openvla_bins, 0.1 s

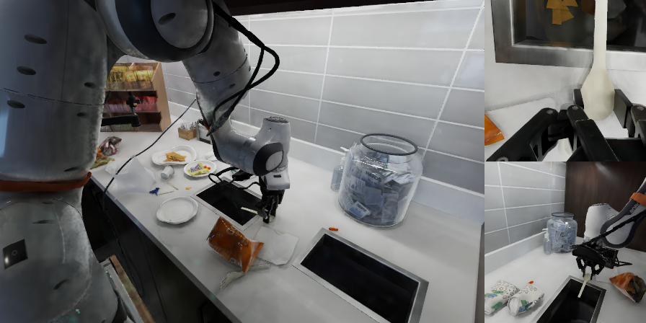R 92 187 806, 1 87 48, 65 -37 67, 36. Camera 569, -2 -88 -48

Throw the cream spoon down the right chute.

131 122 122 128 128 128 81
